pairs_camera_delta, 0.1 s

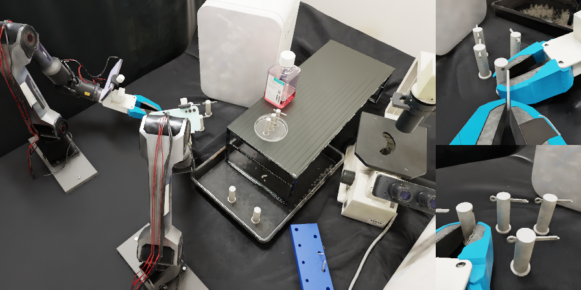R -138 -92 1196, -10 -49 87, 99 -8 7, 17. L -204 -109 1163, 89 30 33, -5 80 -60, 2. Camera 904, 0 -62 -79

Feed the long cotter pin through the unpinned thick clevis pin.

R: rotation rx=-0.1 ry=+0.1 rz=+0.0 grip=-17 | L: position x=+0 y=+0 z=+2 rotation rx=-0.6 ry=-0.3 rz=-0.6 grip=-2
